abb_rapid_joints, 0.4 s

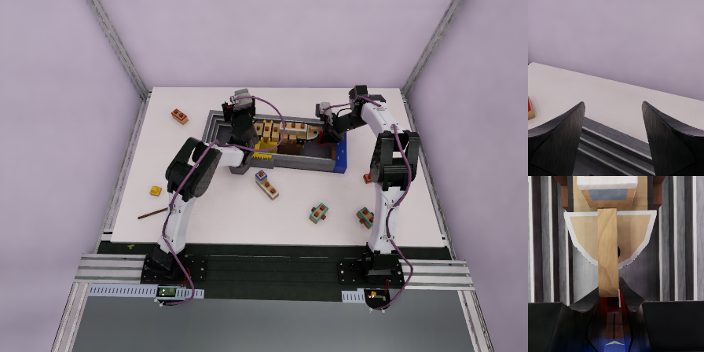R joints 2 132 110 -59 -49 -78, 467 -182 64, 7 76 -65, 100 -9 0, 10. L joints -30 129 76 67 -50 10, 557 141 169, 92 35 17, 35 -94 0, 60. Camera -168 6 935, 48 2 -88, 2 -100 -2
T_ROB_R: MoveAbsJ [2.2,132.2,110.4,-59.3,-49.1,-78.1], vmax, fine, tool0;
T_ROB_R: g_MoveTo 10.0;
T_ROB_L: MoveAbsJ [-30.3,128.9,76.5,66.9,-49.7,10.0], vmax, fine, tool0;
T_ROB_L: g_MoveTo 60.4;

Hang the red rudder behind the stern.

T_ROB_R: MoveAbsJ [2.3,132.9,108.8,-57.4,-48.8,-77.8], vmax, fine, tool0;
T_ROB_R: g_MoveTo 0.0;
T_ROB_L: g_MoveTo 60.3;
